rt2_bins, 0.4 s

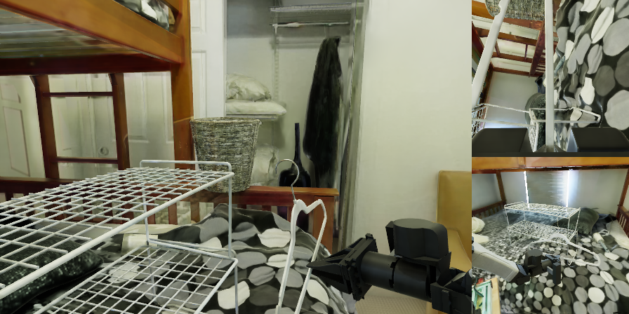R 466 108 187, 97 17 -16, -12 -23 -96, 8. Camera 58 520 512, 85 -50 -18, -50 -86 0

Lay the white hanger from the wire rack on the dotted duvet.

0 138 86 112 103 153 132 255
